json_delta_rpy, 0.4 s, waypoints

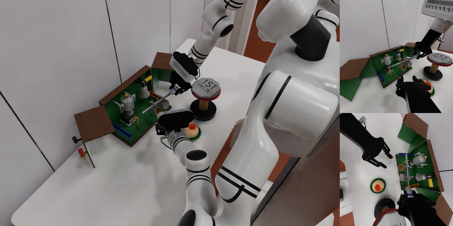R 366 -36 161, 38 9 -92, 91 -22 35, 24. L 318 107 137, 64 -57 -51, -69 -72 -6, 41. Camera 6 583 849, 34 -56 -76, -85 -53 0

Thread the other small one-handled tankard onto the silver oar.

{"right": {"position": {"x": 21.9, "y": 12.2, "z": -28.0}, "rotation": {"roll": 0.4, "pitch": 0.0, "yaw": 7.5}, "grip": 0.21}, "left": {"position": {"x": 0.1, "y": 0.0, "z": 0.1}, "rotation": {"roll": 0.0, "pitch": -0.1, "yaw": 0.0}}}
